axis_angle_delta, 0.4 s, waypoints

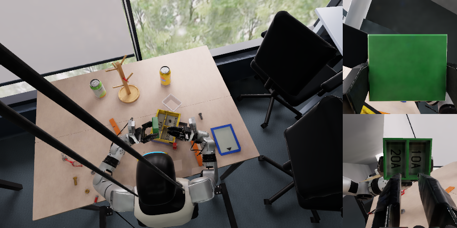R 276 -52 183, 18 91 38, 93 -2 -38, 19. L 286 9 201, 16 -91 38, -93 0 38, 73. Camera -87 -39 1041, 46 -3 -89, -11 -99 -2

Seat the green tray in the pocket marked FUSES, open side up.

right position: 0.7 5.4 2.1; rotation: 0.52 -0.51 0.68 1.1; gripper: 1.8
left position: -0.1 0.1 0.3; rotation: -0.96 -0.27 0.10 0.6; gripper: 3.1
